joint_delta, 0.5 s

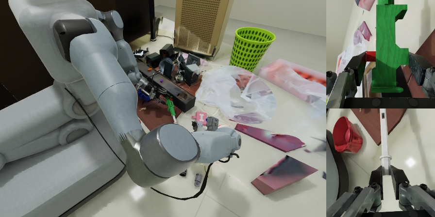R joints -71 18 7 78 37 -16 -70, 256 -369 179, -5 68 -73, 70 -50 -51, 14. L joints -1 -70 113 -74 -7 -8 -41, 419 -98 134, 36 -86 -37, -49 16 -86, 57. Camera -97 -660 893, 43 53 -74, 77 -63 0

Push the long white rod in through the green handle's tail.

R523519491510486476507486 L500500500500500500500460
